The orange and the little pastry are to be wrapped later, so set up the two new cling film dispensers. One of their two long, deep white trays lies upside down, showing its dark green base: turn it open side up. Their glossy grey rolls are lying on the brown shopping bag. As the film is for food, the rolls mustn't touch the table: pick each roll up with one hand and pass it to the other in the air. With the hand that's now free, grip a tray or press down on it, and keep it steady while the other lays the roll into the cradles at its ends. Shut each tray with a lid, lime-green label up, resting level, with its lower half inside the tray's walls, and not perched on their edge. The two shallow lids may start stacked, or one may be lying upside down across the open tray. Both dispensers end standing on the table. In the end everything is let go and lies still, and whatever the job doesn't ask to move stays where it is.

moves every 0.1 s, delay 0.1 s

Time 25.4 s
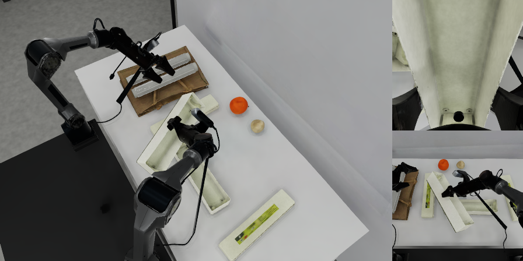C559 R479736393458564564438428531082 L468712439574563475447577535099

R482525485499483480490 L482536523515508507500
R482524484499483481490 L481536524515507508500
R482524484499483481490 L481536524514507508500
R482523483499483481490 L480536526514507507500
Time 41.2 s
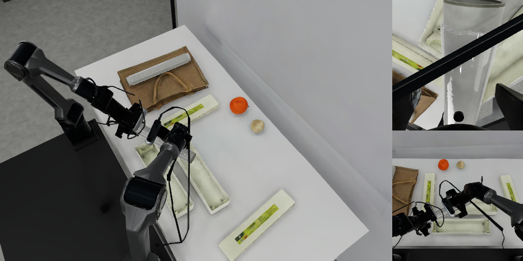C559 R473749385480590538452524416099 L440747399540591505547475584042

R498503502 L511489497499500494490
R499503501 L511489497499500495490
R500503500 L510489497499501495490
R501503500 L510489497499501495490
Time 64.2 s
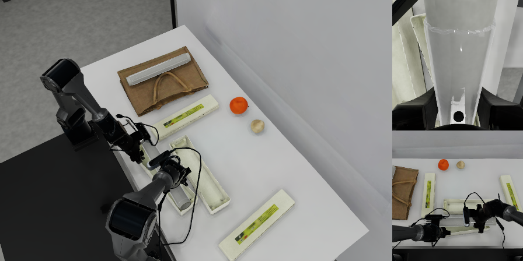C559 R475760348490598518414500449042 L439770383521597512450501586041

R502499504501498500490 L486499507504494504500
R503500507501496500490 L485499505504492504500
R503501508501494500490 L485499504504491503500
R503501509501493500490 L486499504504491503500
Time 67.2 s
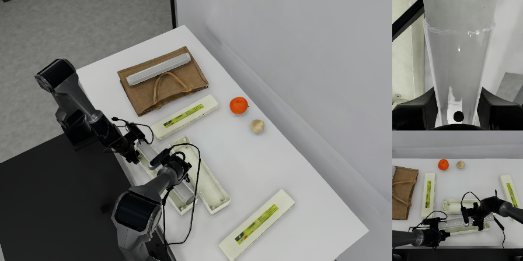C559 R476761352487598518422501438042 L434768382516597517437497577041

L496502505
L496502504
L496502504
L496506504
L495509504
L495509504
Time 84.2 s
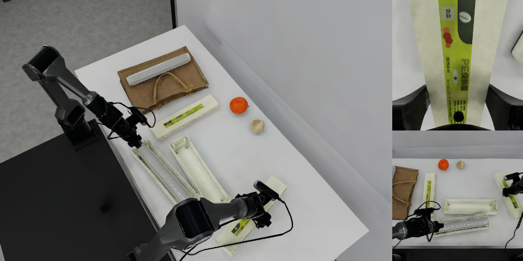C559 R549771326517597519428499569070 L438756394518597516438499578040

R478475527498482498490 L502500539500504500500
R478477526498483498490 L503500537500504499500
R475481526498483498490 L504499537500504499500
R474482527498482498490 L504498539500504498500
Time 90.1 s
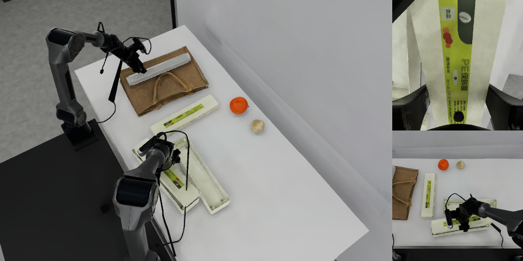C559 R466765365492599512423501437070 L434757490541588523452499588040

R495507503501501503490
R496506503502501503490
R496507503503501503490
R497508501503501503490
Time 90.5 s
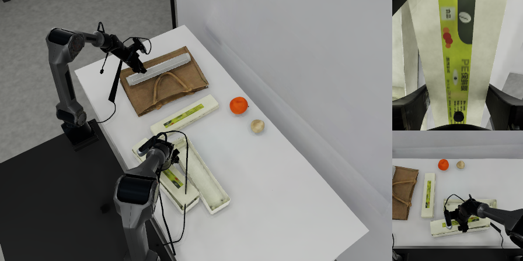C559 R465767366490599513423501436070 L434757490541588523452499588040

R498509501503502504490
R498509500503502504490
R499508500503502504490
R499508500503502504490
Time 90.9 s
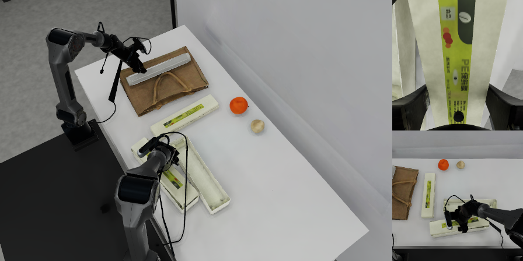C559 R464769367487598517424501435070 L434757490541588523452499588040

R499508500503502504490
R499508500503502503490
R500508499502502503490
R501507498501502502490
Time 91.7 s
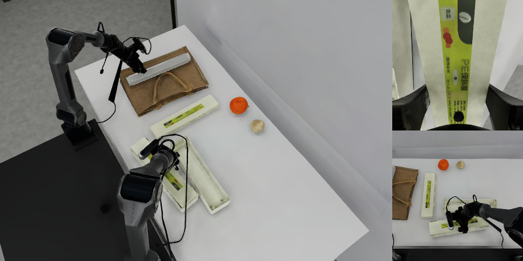C559 R464772368483596521424501435070 L434757490541588523452499588040

R501503498
R501503498
R501503498
R501503498
R501502498
R501502498
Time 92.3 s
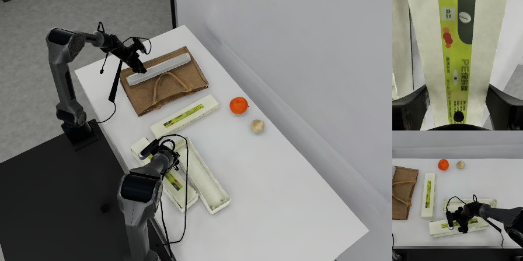C559 R463772367483596521424500436070 L434757490541588523452499588040

R501501498
R501501499
R501501498
R501501499
R501501499
R501501499
R501501498
R501501498
R501501499
R501501499500501500519 L500500500500501499536
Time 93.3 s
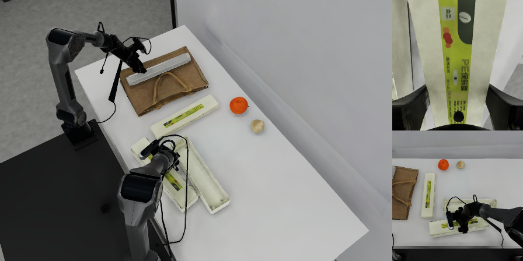C559 R463772367482596521423500436070 L434757490541588523452499588040

R501501499500501500519 L500500500500501499536
R501501499500501500516 L500500500500500499522
R500501498
R500501497
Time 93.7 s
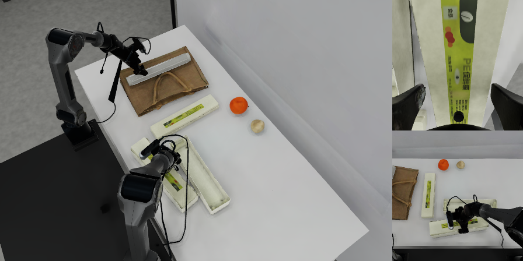C559 R464772368483596522423501436087 L434757490542588524453499588075

R500501498
hold
R499493499 L500511500
R499488499 L499521500
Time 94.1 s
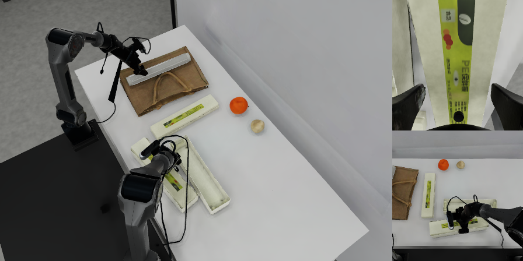C559 R464772367483596522423500437088 L434758490542588523453499588075

R499488499 L499520501
R499485500 L499519501
R499484500 L500516502501500501500
R500484501 L500516502
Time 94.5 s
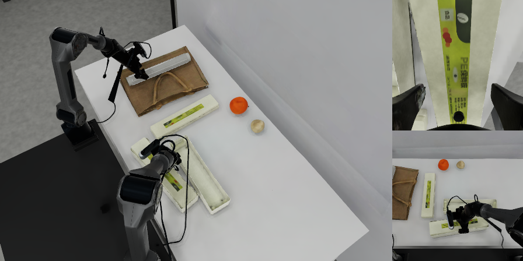C559 R464770367483596522422500438088 L434764489542588523453500588075

R500485501 L499515502
R500487500 L499512502
R500489500 L500507501
R500489500 L500507501
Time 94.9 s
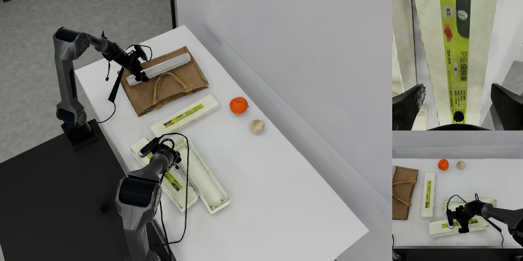C559 R464768367483596522422500437088 L434768490542588523453499588075

R500488501 L499508501
R500487501 L499509501
R500487501 L499509500
R500489501 L500506500
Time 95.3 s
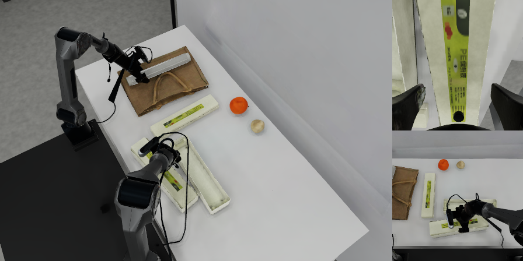C559 R464766367483596522422500437088 L434771490542588523453499588075

R500491500 L500504501
R500493500 L499502501
R500493500
R500494500
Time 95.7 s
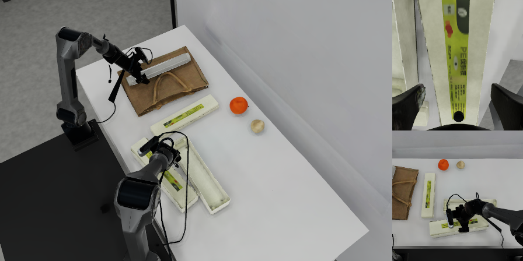C559 R464765367483596522422500437088 L434772490542588523453499588075

R500494500
R500494500
R500494500
R500494500
R500494501
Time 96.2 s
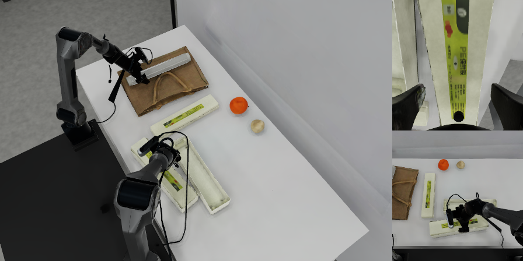C559 R464765367483596522422500437088 L434772490542588523453499588075

R500496501
R500498501
hold
hold
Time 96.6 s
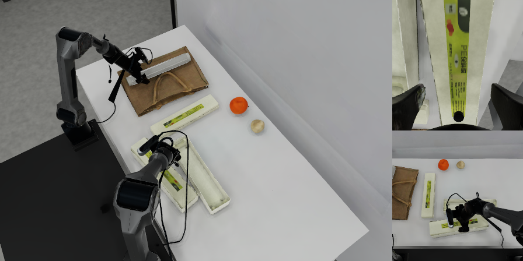C559 R464764367483596522423500437088 L434772490542588523453499588075

R500499500500500500493 L500500500500501500460
R500499500500500500493 L500500500500501500460
R500499500500500500495 L501500500500500499460
L501499500500500500460
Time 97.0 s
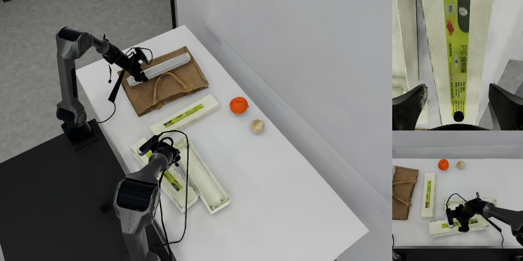C559 R464764367483596522422500437081 L434772490542588524453499588045

L501499500500500500460
L500499501500500500460
L500499501500500500460
R503497502 L500489501
R506495504501499500500 L500479501
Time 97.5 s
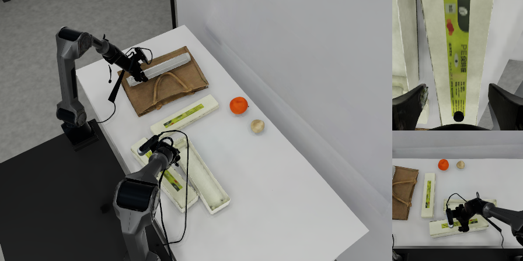C559 R464763367483596522422500437081 L433772490542588524453499588044

R510492505502499499500 L504466498501502500490
R512491505503498499500 L510455495502505500490
R510493504502498499500 L512456496503506499490
R512491505503497499500 L522465488504512500490
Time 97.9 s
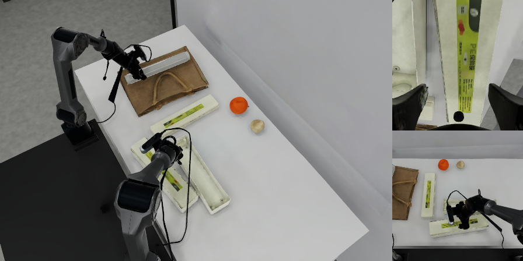C559 R467761369483596523422502437081 L433765488540589522455499589044

R514489507503497499500 L529475480505517501490
R511490506503497499500 L527481482505515501490
R513489507503498499500 L528484479505517501490
R515488507503498499500 L529486476506518501490
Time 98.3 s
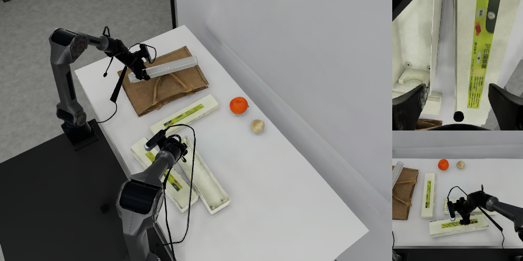C559 R471757371484595526424505435081 L440760482542589517469496595044

R514489507503498499500 L525487478505516501490
R515489507503498499500 L527487474505517501490
R516488507503497499500 L528486472506518501490
R515489507503497499500 L526486474505516500490
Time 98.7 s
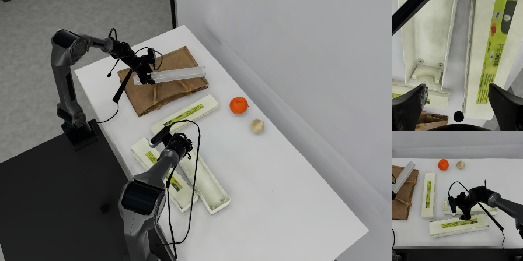C559 R477753374485594529425508435081 L447759474542590513486492599043

R514489507503497499500 L529482474506516499490
R514490507503498499500 L530478475507516498490
R514491507503498499500 L532475475508516497490
R516490507503498499500 L531480472508518498490
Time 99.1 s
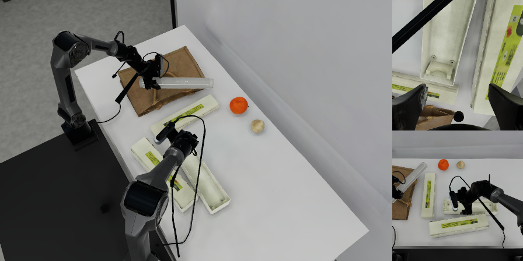C559 R482749376486593533426512434081 L455757465544589509503488599043

R517489508503498500500 L529486469507519500490
R514492507502498500500 L524488474506516500490
R514493507502498500500 L519496473505517502490
R515493507503498500500 L516503471505517503490
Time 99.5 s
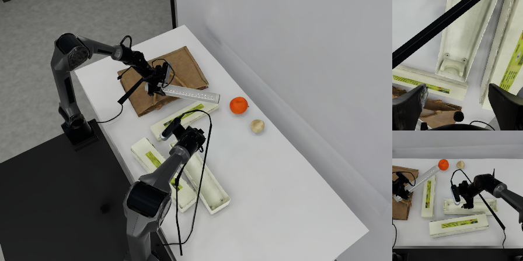C559 R488743379488592537428517433081 L461756455543590505523484596043

R513495506502498500500 L513504475504515503490
R514494507503498500500 L510508471503516504490
R515493508503498500500 L508510467503517505490
R513494507503498501500 L507509469503516505490
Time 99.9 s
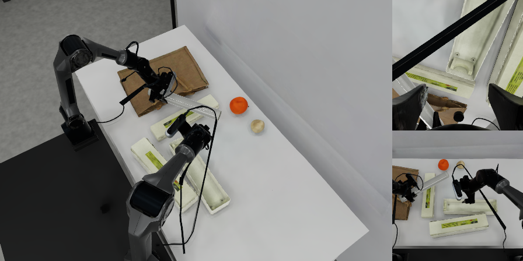C559 R493739381489591540429521433081 L464759446540592501539483590043

R513494507503498501500 L508504465503516503490
R513494507503497501500 L510498462502516501490
R513494508503497500500 L511495459502516500490
R511500509502498500500 L514485461502514497490
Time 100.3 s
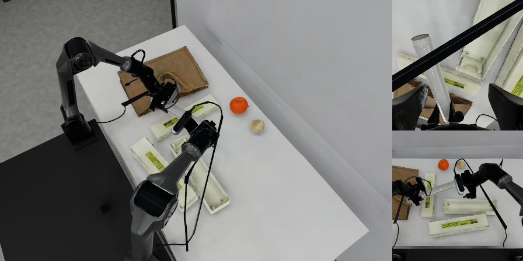C559 R499735383489589544431525432081 L466761434535593496555483582043

R508506511502498501500 L516477463501512494490
R506510512 L517469464500510491490
R504510509501498501500 L514473473500507492490
R501514509 L514471474499505492490
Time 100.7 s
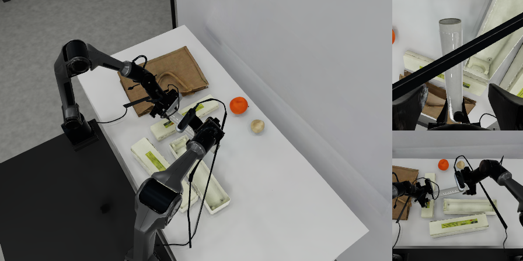C559 R502735386489588546432527431081 L470757423538592492565480574043

R498517509 L513470475498504491490
R497518510 L513468475498504491490
R497515510 L510474482498502493490
R497515510 L508477484498502494490
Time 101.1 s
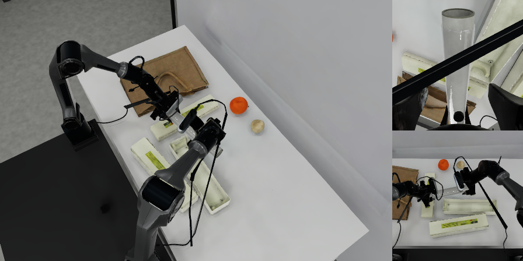C559 R503738387488588545432526431081 L473751416544589488567476571043

R496516510 L508477486498502494490
R495517510 L509477486498502493490
R496515508 L508479489499501494490
R496514508 L506483493499501495490
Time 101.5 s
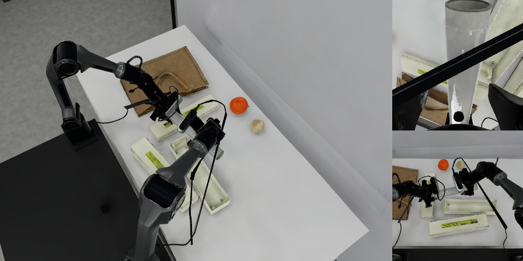C559 R503741389488588545433526431081 L474747413547587486567475570043

R496515507 L505486496500500496490
R495516508 L505488497500500497490
R495514507 L505489497
R495514507 L505489498
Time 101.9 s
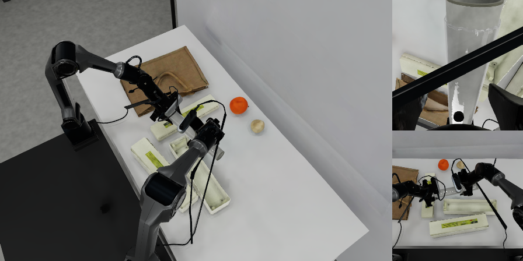C559 R502743391488588546433527431081 L475746412548587486567474569043

R496515506 L504489498
R496514506 L504489498
R496512505 L505489498
R496510504 L505489498
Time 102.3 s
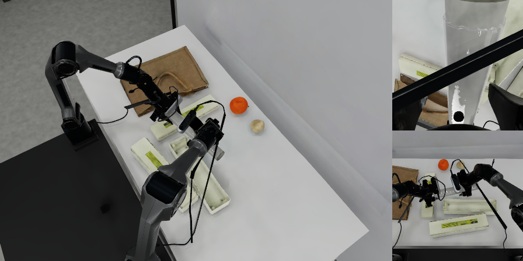C559 R502745392488588546433527431081 L475746412548587486567474569043

R496508503 L505489498
R496508503 L504489498
R497507502 L504489498
R498506502 L504490499
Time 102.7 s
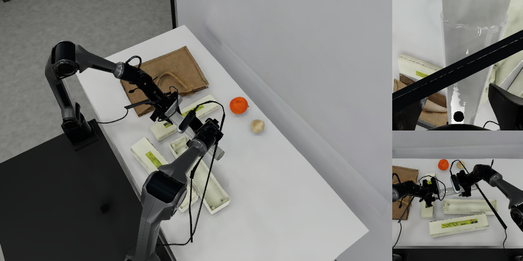C559 R502746392488588546433526431081 L475746412548586485567474569043

R498505502 L504491499
R498505501 L504491499
R498505501 L504491499
R498505502 L504491499
R498505502 L504491499
R498504502 L504492499
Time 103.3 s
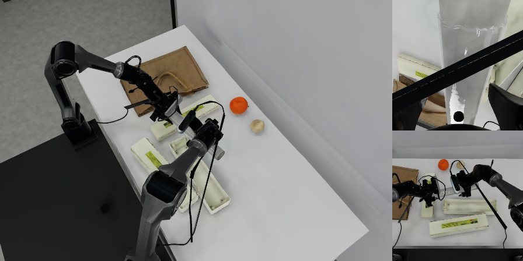C559 R502746392488588546433526431081 L475746411549586485567474569043

R498504502 L503494500
R498504502 L502497500
R498504502
R498504502
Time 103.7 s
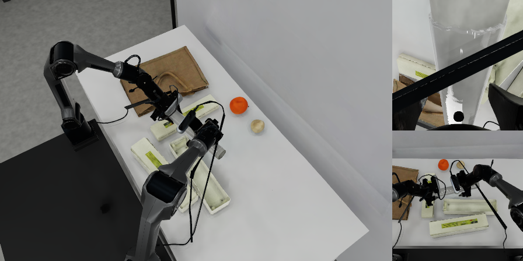C559 R501746392488588546433526431081 L475744411550586486567473569043

R498504501
R499503501
R499502500
hold
